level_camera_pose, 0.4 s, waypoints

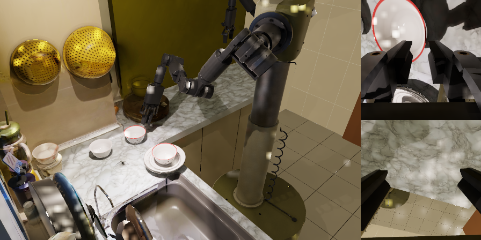R 307 631 1829, -2 100 1, 52 0 85, 78. L -181 861 1245, -31 91 -27, 67 41 61, 19. Base. Head 51 50. Camera 963, 0 56 83, 100 0 0
R577658707498600501552500585078 L455715561469591473567541561019 B500500500 E500500

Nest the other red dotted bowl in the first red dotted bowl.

L453716564469591474569541559021 E499500
